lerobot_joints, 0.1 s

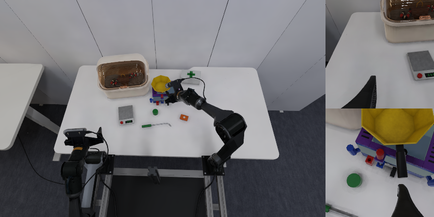R joints 34 95 -62 -16 27 19, 365 -91 183, 50 26 -82, 45 -89 -1, 38. L joints 0 0 -28 6 63 -3, 109 329 286, 85 10 -51, 9 -99 -5, 99. Camera -175 -42 1079, 45 2 -89, 1 -100 -2
{"right_j1.pos": 34.0, "right_j2.pos": 95.3, "right_j3.pos": -62.2, "right_j4.pos": -15.6, "right_j5.pos": 27.2, "right_j6.pos": 18.8, "right_grip.pos": 38, "left_j1.pos": 0.3, "left_j2.pos": -0.5, "left_j3.pos": -28.5, "left_j4.pos": 5.7, "left_j5.pos": 63.0, "left_j6.pos": -2.6, "left_grip.pos": 100}

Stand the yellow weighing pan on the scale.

{"right_j1.pos": 34.9, "right_j2.pos": 98.1, "right_j3.pos": -63.9, "right_j4.pos": -16.5, "right_j5.pos": 25.7, "right_j6.pos": 19.2, "right_grip.pos": 38, "left_j1.pos": 0.3, "left_j2.pos": -0.5, "left_j3.pos": -28.5, "left_j4.pos": 5.7, "left_j5.pos": 63.0, "left_j6.pos": -2.6, "left_grip.pos": 100}
